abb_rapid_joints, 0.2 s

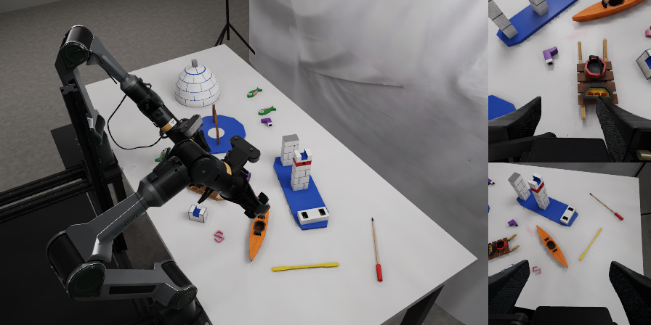R joints -7 49 -56 0 66 0, 209 -264 296, 58 10 -81, 16 -99 0, 100. L joints -23 90 -26 73 -18 -40, 258 113 84, 42 -51 -75, -85 -51 -13, 69. Camera -127 -825 1009, 36 63 -69, 86 -50 0
T_ROB_R: MoveAbsJ [-7.3,49.0,-56.0,0.4,66.3,0.3], vmax, fine, tool0;
T_ROB_R: g_MoveTo 99.8;
T_ROB_L: MoveAbsJ [-22.7,89.6,-25.7,73.4,-18.2,-40.5], vmax, fine, tool0;
T_ROB_L: g_MoveTo 69.3;

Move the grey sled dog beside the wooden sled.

T_ROB_L: MoveAbsJ [-24.0,91.4,-23.8,81.0,-24.4,-49.0], vmax, fine, tool0;
T_ROB_L: g_MoveTo 70.3;
